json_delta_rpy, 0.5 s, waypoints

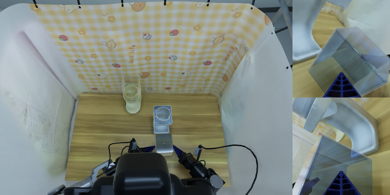R 248 -202 109, 81 55 -20, 19 -57 -80, 0. L 252 -83 108, 48 -85 -21, -63 -50 59, 0. Camera 74 -40 1283, 39 -1 -92, -5 -100 -1

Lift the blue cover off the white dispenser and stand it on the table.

{"right": {"position": {"x": -1.5, "y": 7.8, "z": -23.7}, "rotation": {"roll": -0.1, "pitch": 0.0, "yaw": 1.0}}, "left": {"position": {"x": -1.8, "y": -3.0, "z": -22.7}, "rotation": {"roll": 0.5, "pitch": -0.5, "yaw": -0.5}}}
